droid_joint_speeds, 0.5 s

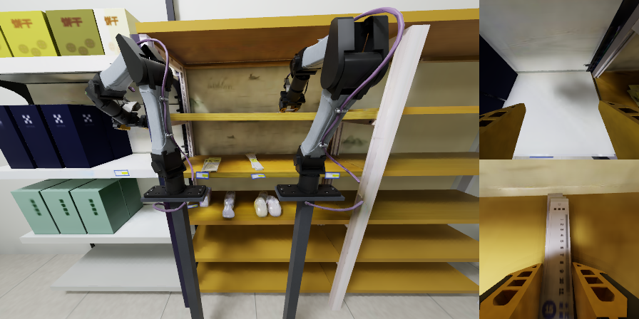R joints -1 60 67 -47 -2 0, 309 -231 279, 77 2 -64, 1 -100 -2, 35. L joints 64 90 73 -40 48 48, 272 511 209, 83 0 -56, 1 -100 1, 93. Camera -445 -4 264, 95 2 -31, 1 -100 -2

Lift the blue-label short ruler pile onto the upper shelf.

[0.01, -0.01, -0.14, 0.14, 0.02, 0.01, 1.00, 0.00, 0.00, 0.00, 0.00, 0.00, 0.00, 0.00]
